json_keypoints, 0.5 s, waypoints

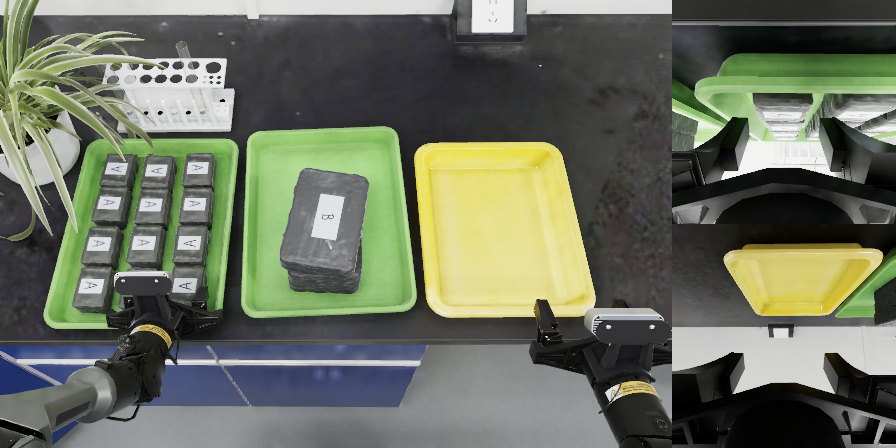R 227 -296 208, 89 2 -46, -2 100 0, 85. L 297 265 59, 76 1 -65, -1 100 -1, 62. Camera -25 6 896, 48 1 -88, 2 -100 -1
{"right": {"points": [120.6, -297.5, 263.1, 228.1, -347.9, 208.0, 226.5, -243.2, 208.4]}, "left": {"points": [206.6, 264.0, 137.8, 296.9, 305.8, 59.1, 298.0, 223.4, 59.8]}}

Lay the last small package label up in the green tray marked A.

{"right": {"points": [120.6, -297.6, 263.0, 228.1, -348.4, 207.9, 226.4, -243.2, 208.2]}, "left": {"points": [196.6, 267.8, 186.5, 293.8, 312.6, 110.8, 290.7, 207.5, 118.1]}}
